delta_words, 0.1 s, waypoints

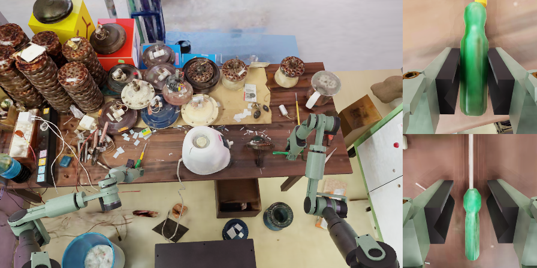R 401 1331 492, 1 100 0, -7 0 -100, 28. L -300 1323 411, 9 90 42, 98 1 -22, 20. Camera 1348, 0 91 40, 100 0 0

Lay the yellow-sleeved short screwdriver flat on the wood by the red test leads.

R down 1 tipaway 0 close 24 L down 1 near 1 cw 1 open 12
